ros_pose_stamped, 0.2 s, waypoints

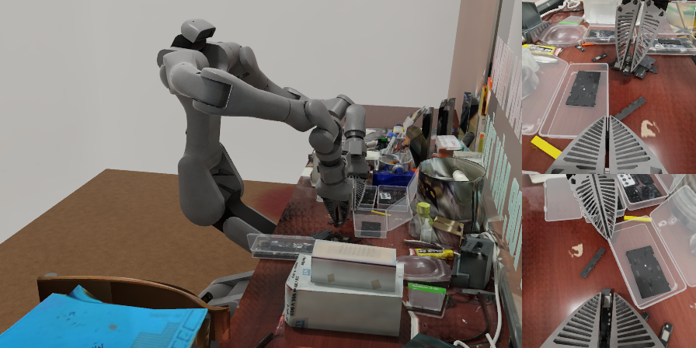R 230 -100 47, 5 42 -91, 99 -13 0, 15. L 241 34 29, 17 -68 -71, -97 -24 0, 2. Base. Camera 593 -1737 796, -33 88 -34, 94 35 0
right_pose: {position: {x: 0.2299, y: -0.1003, z: 0.0466}, orientation: {x: -0.735, y: -0.644, z: -0.161, w: 0.142}}
right_gripper: {position: 0.0145}
left_pose: {position: {x: 0.2412, y: 0.0339, z: 0.0294}, orientation: {x: 0.729, y: -0.568, z: 0.301, w: 0.235}}
left_gripper: {position: 0.0017}
base: {forward: 0.0000, left: 0.0000, turn_left: 0.000}

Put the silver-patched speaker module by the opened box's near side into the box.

right_pose: {position: {x: 0.2308, y: -0.1000, z: 0.0548}, orientation: {x: -0.734, y: -0.644, z: -0.162, w: 0.141}}
right_gripper: {position: 0.0126}
left_pose: {position: {x: 0.2414, y: 0.0339, z: 0.0295}, orientation: {x: 0.729, y: -0.568, z: 0.301, w: 0.235}}
left_gripper: {position: 0.0000}
base: {forward: -0.0001, left: 0.0000, turn_left: 0.000}
